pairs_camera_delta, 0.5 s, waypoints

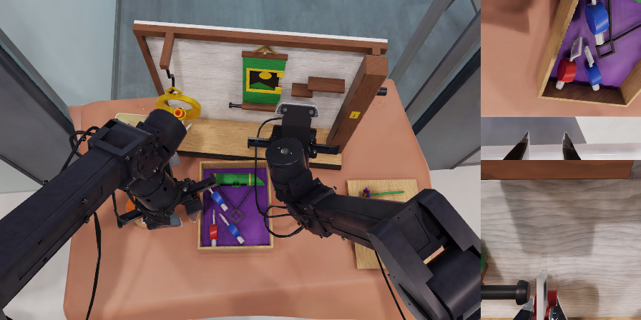R 107 -81 804, 11 -73 67, 99 10 -5, 14. L -95 107 700, 27 53 80, 92 -39 -5, 21. Camera 813, -1 -37 -93

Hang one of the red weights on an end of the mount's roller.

R: position x=+0 y=+0 z=-1 rotation rx=+0.1 ry=+0.2 rz=+0.2 grip=-14 | L: position x=-53 y=+17 z=+21 rotation rx=+9.4 ry=-5.3 rz=+21.7 grip=+1
